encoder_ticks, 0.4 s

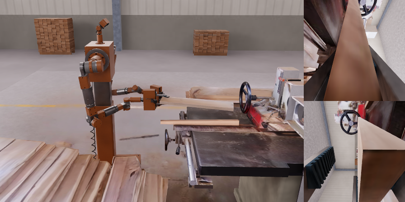R joints 95 -95 -128 -90 96 -42 -9, 478 -133 139, 100 -7 2, 2 0 -100, 56. L joints -79 -111 129 -103 -13 19 -55, 502 -63 122, 75 -67 0, 1 1 100, 21. Torso joints 187. Base. Camera 355 -2085 841, 1 94 -34, 100 -1 0
3133,970,594,1019,3140,1568,1940,56,1152,786,3511,876,1905,2268,1417,21,187,0,0,2048

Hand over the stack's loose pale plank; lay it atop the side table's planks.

3062,1022,590,933,3137,1560,1943,56,1150,797,3509,864,1899,2274,1410,0,187,0,0,2048
